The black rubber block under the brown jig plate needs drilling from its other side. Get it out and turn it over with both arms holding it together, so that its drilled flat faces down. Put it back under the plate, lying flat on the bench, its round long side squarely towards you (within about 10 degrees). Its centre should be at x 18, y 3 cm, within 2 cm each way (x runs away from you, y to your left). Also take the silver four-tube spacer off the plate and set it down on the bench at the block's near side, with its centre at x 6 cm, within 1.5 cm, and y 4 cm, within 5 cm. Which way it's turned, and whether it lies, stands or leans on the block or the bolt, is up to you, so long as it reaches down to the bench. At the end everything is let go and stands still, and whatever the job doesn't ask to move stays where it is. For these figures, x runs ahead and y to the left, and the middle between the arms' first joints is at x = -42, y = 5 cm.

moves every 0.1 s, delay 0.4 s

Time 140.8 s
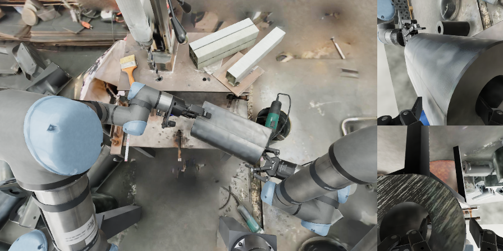C572 R548708282419543541453495412066 L508696322588544480461589523082

R501502500
hold
hold
R502501500 L498500499
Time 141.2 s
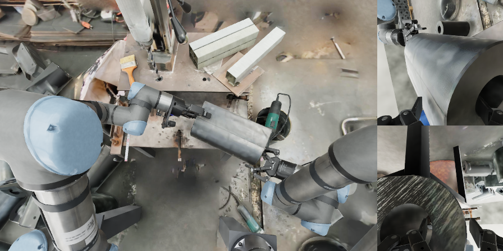C572 R548708283419542541453495412066 L508696322588544480461589523082

R504500500 L496500498
R507498499 L493500498
R510496498 L490499498
R512494496 L488497500
R513493495 L487496502
R514493494 L486495503
R514493493 L486494504
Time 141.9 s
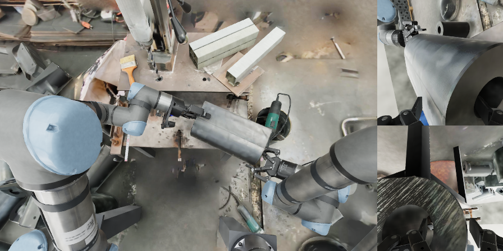C572 R549708283419542541453494412066 L508697322588544480461589523082

R514493492 L485487501
R514493492 L484480498
R514493492 L478465492
R514493492 L472451486
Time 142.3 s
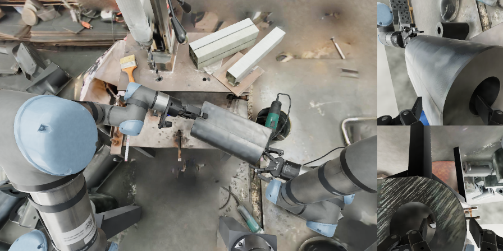C572 R552707282419543541453495412066 L505696322588544480461589523082

R517495491 L463431479
R520496490 L455416473
R521501493511494494500 L443408471495496500500
R522506497523487489500 L433405470490492500500
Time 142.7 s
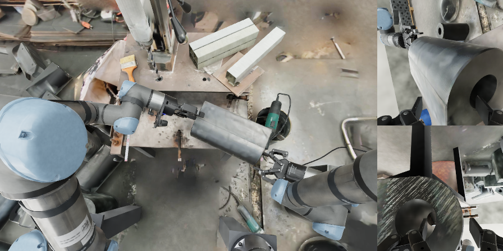C572 R555705280419542541453495412066 L501691322588544480461589523082

R519510502536480483500 L419415476476482501500
R516513507545474480500 L409425483464473501500
R513514510551471477495 L403440491454466501500
R511515512553470476495 L401452497448461501500
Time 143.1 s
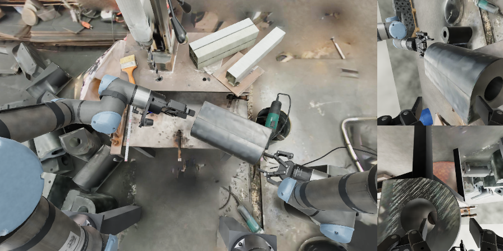C572 R559704278419542541454497411066 L490673316588544481460589521082

R510516513554469476494 L401462501444459502500
R509516513555469476490 L402468504443458502500
R509517513555468476500 L403471505442457502500
R509517513555468475500 L403473506441457501500
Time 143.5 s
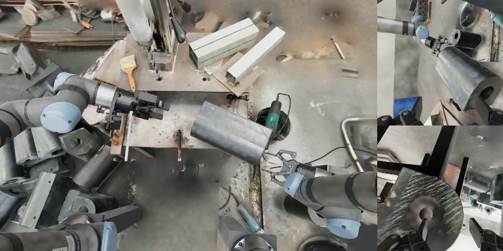C572 R564707279418541539474534410066 L469654313591541487458590490082

R508515512550471478500 L403474507441457501500
R507514511545475480500 L402475507441457501500
R505511509536480484500 L410477507446460502500
R504509507528484487500 L418479506451464502500
